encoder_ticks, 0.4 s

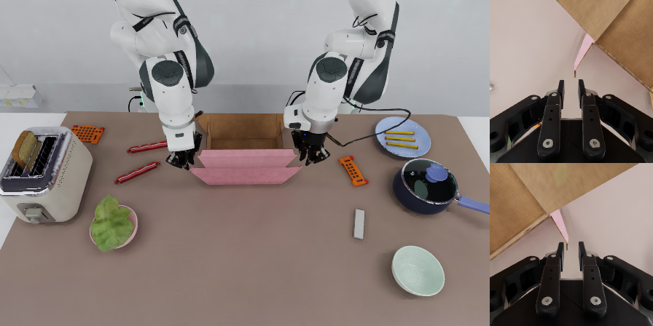R joints -20 2 41 -122 -1 124 -33, 501 -196 122, 0 0 -100, 83 -55 0, 22. L joints -2 0 -28 -123 0 123 24, 481 169 123, 0 1 -100, -78 -63 -1, 22. Camera 1052 -32 900, -58 1 -81, 0 100 2
1823,2068,2518,657,2032,3459,1677,22,2025,2045,1724,649,2049,3442,2318,22

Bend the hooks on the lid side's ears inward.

1822,2060,2518,649,2035,3459,1674,22,2025,2038,1724,642,2038,3440,2310,22
